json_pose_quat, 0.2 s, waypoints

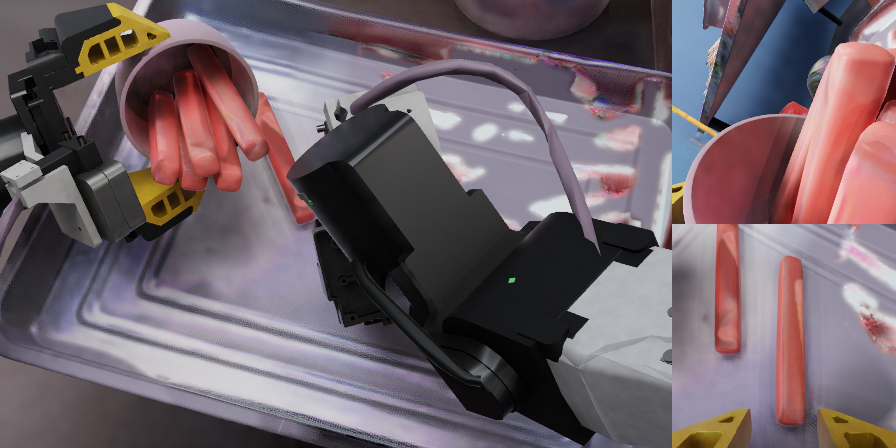R 295 16 298, 63 25 -74, 31 -95 -5, 30. L 354 144 362, 43 -90 -1, -48 -22 -85, 84. Camera -2 0 845, 48 7 -87, 3 -100 -6
{"right": {"position": [0.295, 0.016, 0.298], "rotation": [0.080, -0.921, -0.140, -0.354], "gripper": 0.030}, "left": {"position": [0.354, 0.144, 0.362], "rotation": [0.036, 0.342, -0.623, 0.702], "gripper": 0.084}}

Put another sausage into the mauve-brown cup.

{"right": {"position": [0.303, 0.016, 0.277], "rotation": [0.070, -0.928, -0.139, -0.340]}, "left": {"rotation": [0.037, 0.342, -0.623, 0.702], "gripper": 0.073}}
